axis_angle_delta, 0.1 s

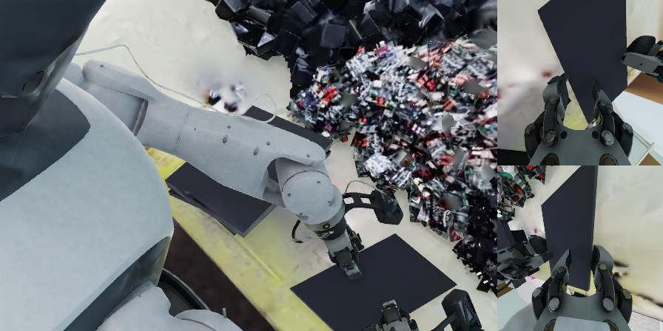R 322 -362 52, 51 34 -79, -22 -84 -50, 38. L 340 -249 46, 7 -54 -84, -53 -73 43, 40. Camera 37 -287 987, 30 30 -91, 71 -70 0

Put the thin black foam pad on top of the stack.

right position: 0.2 0.8 5.7; rotation: 0.37 -0.56 0.74 1.1; gripper: 3.7
left position: -0.3 -0.6 5.9; rotation: -0.88 0.03 -0.47 1.5; gripper: 3.9
